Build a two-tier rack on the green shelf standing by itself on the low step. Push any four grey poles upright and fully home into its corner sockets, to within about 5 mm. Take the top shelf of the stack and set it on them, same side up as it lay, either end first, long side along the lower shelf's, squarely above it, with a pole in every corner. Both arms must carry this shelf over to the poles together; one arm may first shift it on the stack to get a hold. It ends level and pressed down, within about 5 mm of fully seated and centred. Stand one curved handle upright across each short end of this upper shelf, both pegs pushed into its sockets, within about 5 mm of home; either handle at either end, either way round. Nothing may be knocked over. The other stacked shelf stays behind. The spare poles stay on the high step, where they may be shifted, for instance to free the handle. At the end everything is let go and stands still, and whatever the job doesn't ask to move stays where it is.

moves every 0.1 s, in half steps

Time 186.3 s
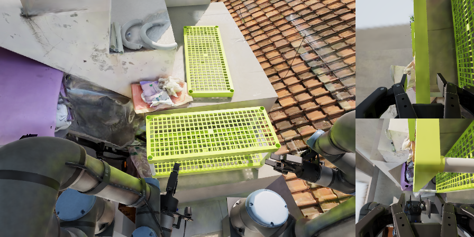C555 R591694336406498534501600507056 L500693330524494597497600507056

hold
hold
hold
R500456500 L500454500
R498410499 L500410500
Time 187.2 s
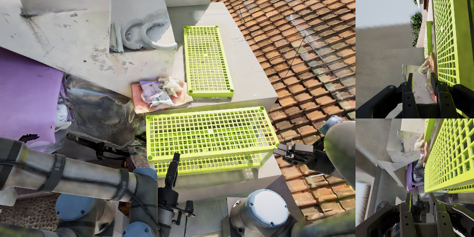C555 R591671336406498534501600506035 L500670330524494597497600507035

hold
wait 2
R496498500508492493500
R487490502530472473500
R479482509561442448500
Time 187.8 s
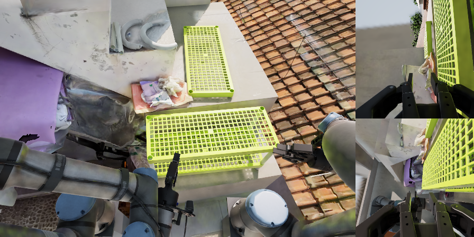C555 R589671337403504524509598518035 L501671330524494597497600507035

R475472521590416428500
R480464537609398417500
R485448558622390415500
R489428578622390422500
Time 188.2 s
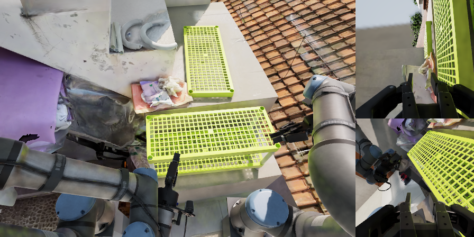C555 R586664344416552483516553583035 L500671330524494597497600507035

R486410587614402433500
R485410580591422451500
R487432554561450469500
R493466526527478487500
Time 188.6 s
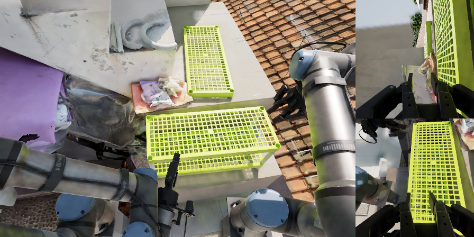C555 R584650357443581487482503598035 L500671330524494597497600507035

R497488505509496496500
hold
hold
hold
